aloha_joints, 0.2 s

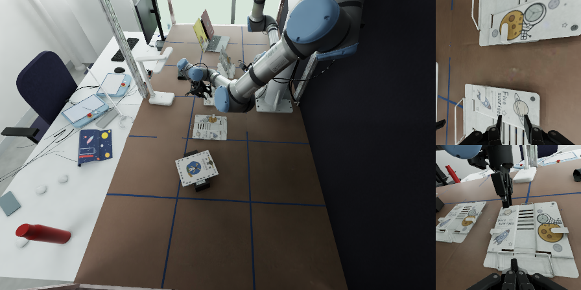R joints -2 -67 99 -50 45 72, 288 -26 66, 67 35 -65, 23 -94 -27, 0. L joints -40 -153 -54 -85 -142 -144, 487 43 52, -47 -3 -88, 88 7 -47, 40. Camera 375 1096 1008, 2 -55 -84, -100 -3 0
[-0.698, -2.663, -0.941, -1.487, -2.470, -2.509, 0.46, -0.037, -1.161, 1.725, -0.871, 0.791, 1.255, 0.00]

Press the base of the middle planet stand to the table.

[-0.699, -2.666, -0.938, -1.487, -2.471, -2.508, 0.46, -0.034, -1.146, 1.687, -0.834, 0.789, 1.224, 0.00]
